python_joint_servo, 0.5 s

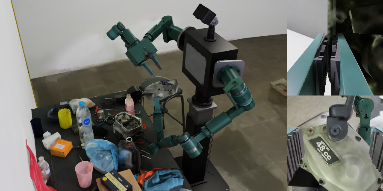R joints -12 109 96 -54 50 119 -49, 321 93 579, -42 66 -63, 89 44 -13, 57. L joints 35 81 28 -49 100 127 -138, 340 163 442, 5 -15 99, -43 -89 -11, 5. Camera 866 1413 1391, -28 -78 -56, -94 34 0
right.servo_j([-0.216, 1.907, 1.670, -0.951, 0.874, 2.083, -0.854])
right.gripper.move(0.057)
left.servo_j([0.605, 1.416, 0.480, -0.849, 1.744, 2.224, -2.401])
left.gripper.move(0.005)

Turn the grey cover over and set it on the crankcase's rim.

right.servo_j([-0.318, 1.925, 1.519, -1.007, 0.954, 1.966, -0.813])
right.gripper.move(0.055)
left.gripper.move(0.000)
